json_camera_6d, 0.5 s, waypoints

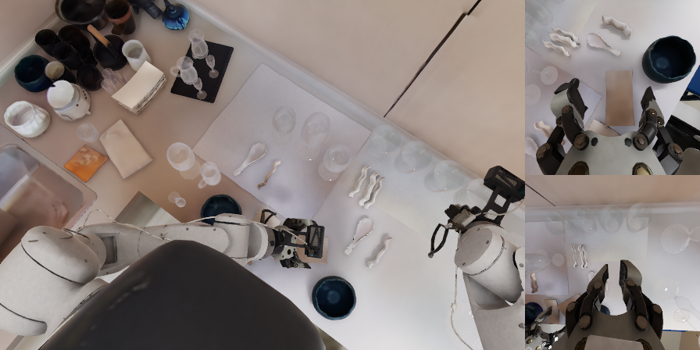R 437 81 727, 32 -24 92, 81 57 -13, 19. L 119 177 842, 77 16 62, -9 99 -14, 97. Camera 955, 0 -26 -97
{"right": {"position": [0.437, 0.081, 0.727], "rotation": [0.490, -0.785, -0.379, 0.812, 0.569, -0.129], "gripper": 0.019}, "left": {"position": [0.119, 0.177, 0.842], "rotation": [0.637, -0.053, -0.769, -0.091, 0.986, -0.143], "gripper": 0.097}}

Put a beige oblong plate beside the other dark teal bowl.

{"right": {"position": [0.348, 0.087, 0.776], "rotation": [0.743, -0.668, 0.036, 0.634, 0.686, -0.357], "gripper": 0.020}, "left": {"position": [0.055, 0.084, 0.859], "rotation": [0.629, -0.359, -0.690, 0.361, 0.921, -0.150], "gripper": 0.099}}
